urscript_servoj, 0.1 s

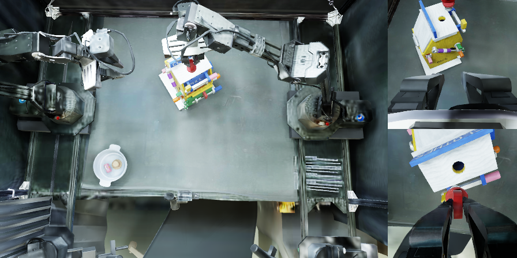R joints -11 27 -51 1 112 70, 79 -2 301, 0 2 -100, 18 -98 -2, 10. L joints 6 -42 27 1 62 -3, 39 197 327, 8 -65 -76, -99 -13 1, 22. Camera -267 -11 1064, 19 0 -98, 2 -100 1
servoj([-0.1916, 0.4690, -0.8973, 0.0093, 1.9495, 1.2229]) # right
rq_move(216) # right
servoj([0.1133, -0.7247, 0.4786, 0.0251, 1.0792, -0.0440]) # left
rq_move(165) # left

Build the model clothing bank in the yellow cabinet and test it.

servoj([-0.2294, 0.4804, -0.8846, 0.0025, 1.9421, 1.3378]) # right
rq_move(255) # right
rq_move(166) # left
